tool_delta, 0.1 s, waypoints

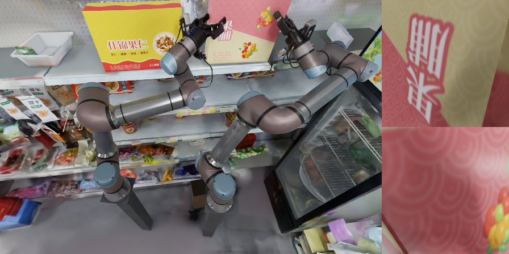R 381 289 886, -52 -55 65, -62 -28 -73, 88. L 110 296 854, 66 -35 67, -69 8 72, 88. Camera 851, 0 77 64, 100 0 0

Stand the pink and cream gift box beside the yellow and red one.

R510486520499500499499 L511517516501501500499
